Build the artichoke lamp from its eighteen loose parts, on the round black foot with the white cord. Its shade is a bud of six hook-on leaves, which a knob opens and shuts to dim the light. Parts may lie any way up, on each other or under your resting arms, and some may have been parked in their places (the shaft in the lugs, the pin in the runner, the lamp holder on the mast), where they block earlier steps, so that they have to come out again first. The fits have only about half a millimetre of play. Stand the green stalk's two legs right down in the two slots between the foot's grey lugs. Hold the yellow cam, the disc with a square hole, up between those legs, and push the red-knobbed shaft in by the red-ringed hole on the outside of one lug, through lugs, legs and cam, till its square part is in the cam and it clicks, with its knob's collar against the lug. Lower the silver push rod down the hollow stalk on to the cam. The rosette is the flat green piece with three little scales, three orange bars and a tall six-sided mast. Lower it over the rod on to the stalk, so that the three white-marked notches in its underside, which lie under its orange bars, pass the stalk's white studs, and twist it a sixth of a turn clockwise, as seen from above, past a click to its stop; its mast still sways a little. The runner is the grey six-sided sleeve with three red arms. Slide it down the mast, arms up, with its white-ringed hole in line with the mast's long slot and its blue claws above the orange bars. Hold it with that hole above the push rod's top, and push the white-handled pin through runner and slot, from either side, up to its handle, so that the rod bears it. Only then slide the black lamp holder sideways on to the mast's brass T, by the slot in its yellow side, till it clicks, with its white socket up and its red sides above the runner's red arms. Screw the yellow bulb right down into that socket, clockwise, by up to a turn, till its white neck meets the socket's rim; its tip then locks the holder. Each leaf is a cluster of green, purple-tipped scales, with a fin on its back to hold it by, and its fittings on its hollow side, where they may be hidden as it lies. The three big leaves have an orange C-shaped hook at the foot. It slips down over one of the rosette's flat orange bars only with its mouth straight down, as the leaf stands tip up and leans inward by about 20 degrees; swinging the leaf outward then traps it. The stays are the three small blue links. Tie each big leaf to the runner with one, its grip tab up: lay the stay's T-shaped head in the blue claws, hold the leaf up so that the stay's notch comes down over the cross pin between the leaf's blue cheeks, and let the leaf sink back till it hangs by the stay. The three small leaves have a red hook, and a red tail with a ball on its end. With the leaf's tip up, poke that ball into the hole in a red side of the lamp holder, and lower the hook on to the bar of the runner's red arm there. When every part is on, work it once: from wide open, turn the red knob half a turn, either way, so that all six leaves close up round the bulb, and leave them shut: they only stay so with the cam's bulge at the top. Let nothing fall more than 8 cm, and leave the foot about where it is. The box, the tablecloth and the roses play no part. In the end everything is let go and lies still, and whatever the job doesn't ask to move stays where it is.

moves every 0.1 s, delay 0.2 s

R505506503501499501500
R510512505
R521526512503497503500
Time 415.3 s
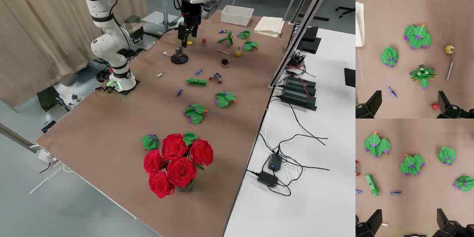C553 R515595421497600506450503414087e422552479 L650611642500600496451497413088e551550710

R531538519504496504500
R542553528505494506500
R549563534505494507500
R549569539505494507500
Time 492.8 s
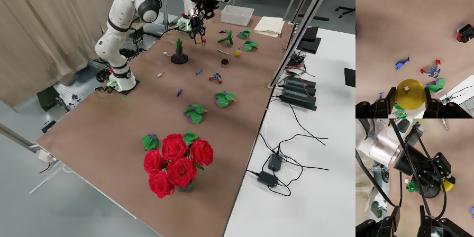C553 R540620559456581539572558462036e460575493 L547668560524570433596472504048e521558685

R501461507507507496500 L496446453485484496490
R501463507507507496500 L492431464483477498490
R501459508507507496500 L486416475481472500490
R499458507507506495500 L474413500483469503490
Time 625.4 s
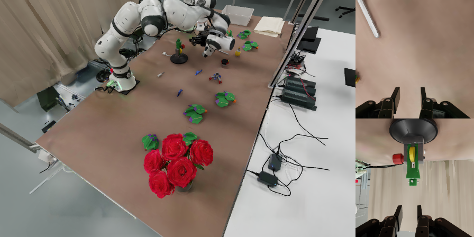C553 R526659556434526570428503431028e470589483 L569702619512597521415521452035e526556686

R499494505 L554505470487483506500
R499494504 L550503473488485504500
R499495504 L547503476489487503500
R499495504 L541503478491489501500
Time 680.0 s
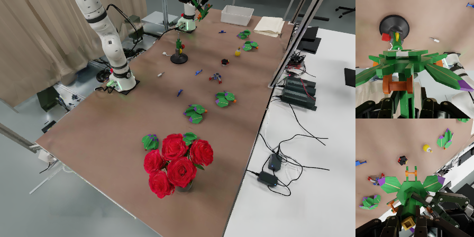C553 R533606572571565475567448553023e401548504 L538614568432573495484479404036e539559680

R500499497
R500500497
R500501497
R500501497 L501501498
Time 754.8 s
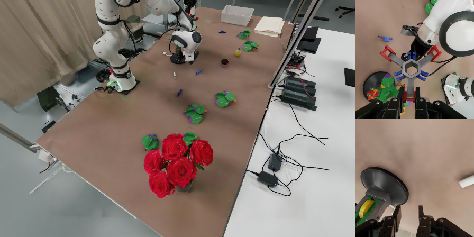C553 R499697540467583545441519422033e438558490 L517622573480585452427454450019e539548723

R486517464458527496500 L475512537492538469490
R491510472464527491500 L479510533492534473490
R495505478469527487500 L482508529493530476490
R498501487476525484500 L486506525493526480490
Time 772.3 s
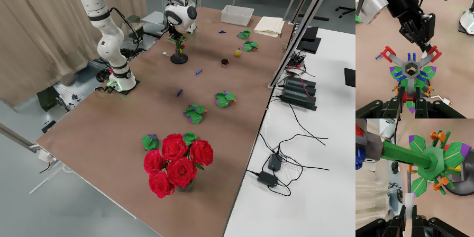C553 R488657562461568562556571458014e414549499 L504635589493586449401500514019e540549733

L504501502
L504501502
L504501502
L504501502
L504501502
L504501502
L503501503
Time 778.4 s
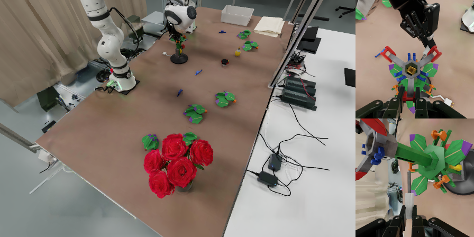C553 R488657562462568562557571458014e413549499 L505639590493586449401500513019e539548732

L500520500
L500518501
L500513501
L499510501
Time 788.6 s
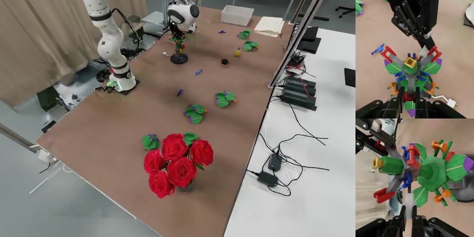C553 R492657568461568562556571457014e418550500 L505650590493586449401500513019e537548726

R505500506
R504500505
R504500505
R504500505
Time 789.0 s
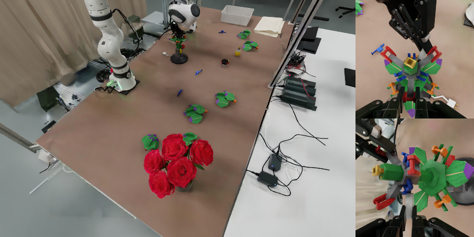C553 R493657569461568562556571457014e420550500 L505650590493586449401500513019e537548726

R504500505
R504500505
R503500504
R502500503
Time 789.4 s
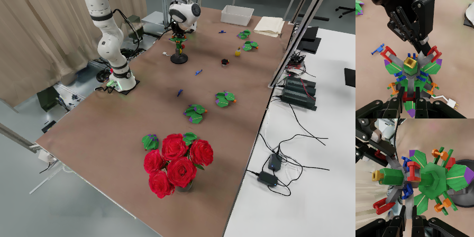C553 R494657571461568562556571457014e421551500 L505650590493586449401500513019e537548726

hold
hold
R501500502
R502500502
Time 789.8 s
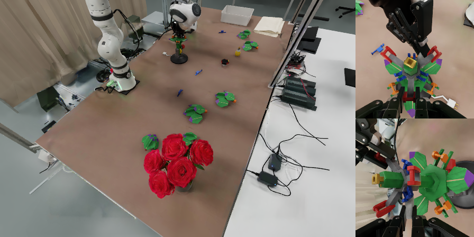C553 R495657571461568562556571457014e421551500 L505650590493586449401500513019e537548726

R503500503
R503500503
R502500503
R502500502
R502500502
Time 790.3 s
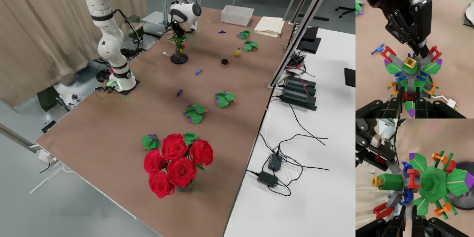C553 R495657572461568562556571457014e422551500 L505650590493586449401500513019e537548726

R502500502
R502500502
R502500502
R502500502
R501500502
R501500502
R501500502
R501500502
R501500502
R501500502
R501500501
R500500500
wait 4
R500500500500500500514
R500500500500500500510
R500500500500500500510
hold
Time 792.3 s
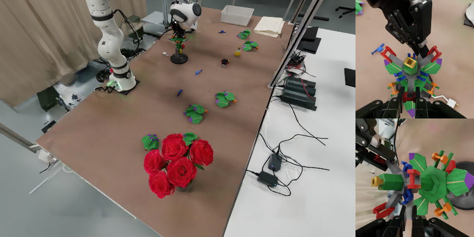C553 R495658572461568561556571457022e422551500 L505650590493586449401500513019e537548726

R498499500
R498499499
R497499498 L500502501
R497499498 L500502501
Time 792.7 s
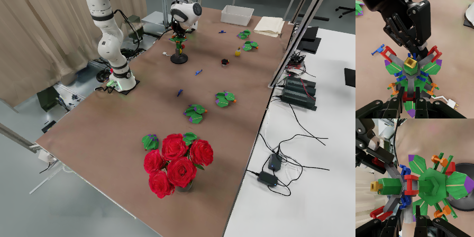C553 R496658572461569561556571457024e423551500 L505650590493586449401500513019e537548726

R497499498
R497499498 L500502501
R497499498 L500502501
R497499498 L500502501
R497499498
R497499498
R497499498
R497499498
R497499498
R498499498
R498499498
R499498498
R499498498
R499497499
R499497499
R500497499
R504490492
R508482485
R513474479
R517470474
R514477479
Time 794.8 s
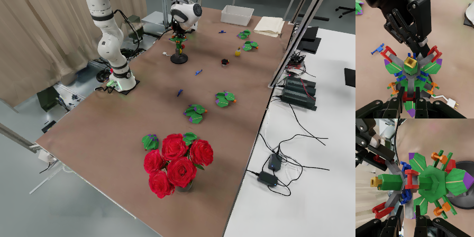C553 R496656570460567562555572458024e423551499 L505650590493586449401500513019e537548726

R509486485498499498500
R503495490497498498500
R501499493497498499500
R500500493497498499500
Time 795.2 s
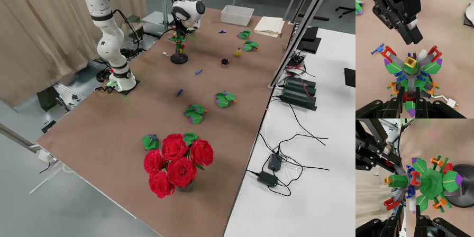C553 R500650567461566564554573458024e422551498 L505651590493586449401500513019e537548726

R501500493497498498500
R501500493496498498500
R501500493496498498500
R501500493496498498500
R501499493497498498500
R501499493497498498500
R501499495497499499500
R501499495
R501499496
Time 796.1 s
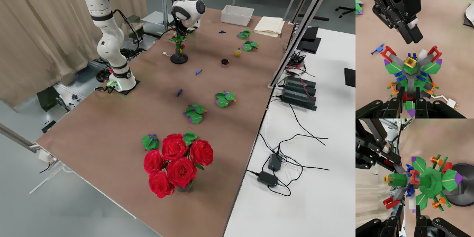C553 R499650566461567563555572458024e422551498 L505650590493586449401500513019e537548726

R502499496
R502499496
R501498497
R501498497
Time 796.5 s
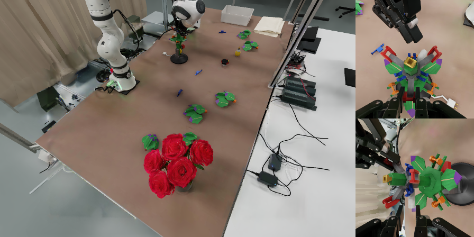C553 R499650566461567563555572457024e421551498 L505650590493586449401500513019e537548726

R500499497
R500499497
R500499498
R500499498
R500499498
R500499498
R500499498
R500499498
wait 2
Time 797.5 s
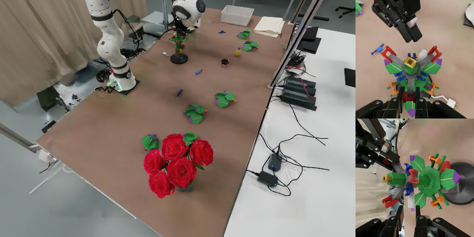C553 R500650565461568562556571457024e421551499 L505650590493586449401500513019e537548726

hold
L500502500
L500505500
L500505500
L500505500
L500504500
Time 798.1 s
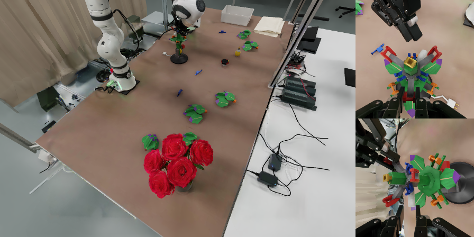C553 R500650565461568562556571457024e421551499 L505651590493586449401500513019e537548726

L500503501
hold
hold
L500500501500500499515
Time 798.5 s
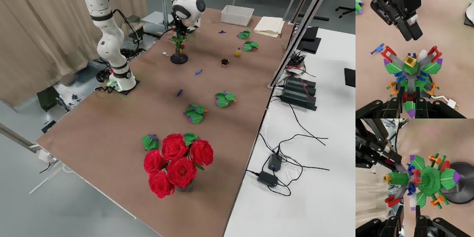C553 R499650565461568562556571457024e421551499 L505652590493586449401500513019e537548725

L500500501500500500515
L499500501500500500515
L499500502500500500507
L499501502
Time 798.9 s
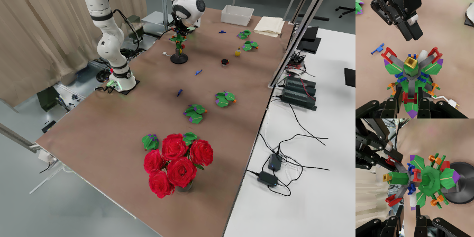C553 R499650565461568562556571457024e421551499 L505652589493585449401500513034e537548725

L499501502
L500501502
L500501502
L500501502
L499501502
L499501502
L499501502
L499501502
L499501502
L499501502
L500501502
L500501502
hold
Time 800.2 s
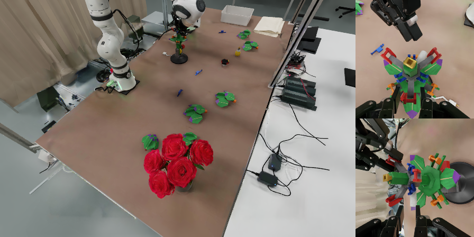C553 R499650565461568562556571457024e421551499 L504652590493585448401500513034e537548726

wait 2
L501494505
L502487509
L510475511502496501500
L519464513503491502500
L541463501506477507500
L559467487508466511500
L574477476510457513500
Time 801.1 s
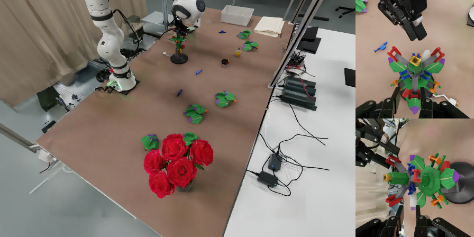C553 R499650565461568562556571457024e421551499 L511645591498587451400497499034e537548729

L582485469511453515500
L581493467512451516500
L579499467512451517500
L576507464511450516500
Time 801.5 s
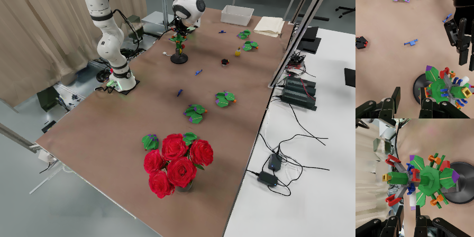C553 R499650565461568562556571457024e421551499 L538639585508592461414486451034e537548725

L575512461511450516500
L568525455510452515500
L562535450509454515500
L553549447509458513540
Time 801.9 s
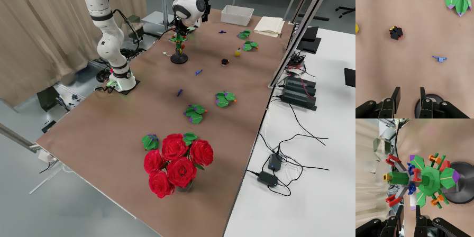C553 R499650565461568562556571457024e421551499 L560642578511596473448482417034e537549711

L548557446508461512540
L544564449508463510540
L543566453507464510533
L541566460507467509520
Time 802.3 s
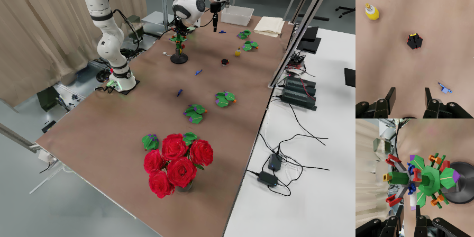C553 R499650565461568562556571457024e421551499 L579660565509599486496486401069e541558685

L540564466506469508507
L535559472506472507500
L530554476505474507500
L524547481504478506500
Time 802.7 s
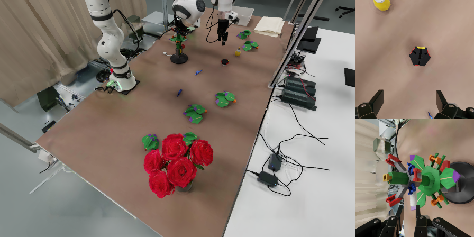C553 R499650565461568562556571457024e421551499 L592682558506600494530493405082e546571667

L520541484504481505500
L514533487503485504500
L510527488503488504500
L505519490502491504500
